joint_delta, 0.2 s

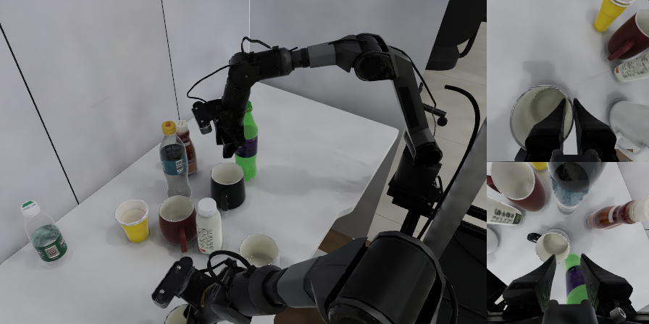R joints 33 120 -103 -1 66 -24, 402 -60 149, 17 11 -98, 82 -57 8, 42. L joints -5 71 -14 -17 6 5, 224 281 74, 49 -7 -87, 9 -99 13, 13. Camera -41 519 754, 41 -62 -67, -83 -56 0

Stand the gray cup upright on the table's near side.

R500509511491484508501 L500500500500500500487
